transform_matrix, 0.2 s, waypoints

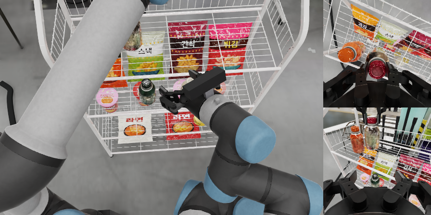R 342 -64 633, 77 42 -49, 48 -88 0, 85. L 523 57 695, 0 0 -100, 38 -92 0, 38. Camera -13 -1 1238, 42 -3 -91, -7 -100 0
right matrix: 0.427 0.478 0.768 0.342 0.236 -0.878 0.416 -0.064 0.873 0.003 -0.488 0.633; gripper: 0.085
left matrix: 0.925 0.381 -0.004 0.523 0.381 -0.925 0.003 0.057 -0.002 -0.004 -1.000 0.695; gripper: 0.038

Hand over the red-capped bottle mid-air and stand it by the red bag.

right matrix: 0.392 0.548 0.739 0.338 0.260 -0.836 0.483 -0.061 0.883 0.003 -0.470 0.661
left matrix: 0.925 0.380 -0.002 0.524 0.380 -0.925 0.001 0.057 -0.001 -0.002 -1.000 0.696; gripper: 0.000
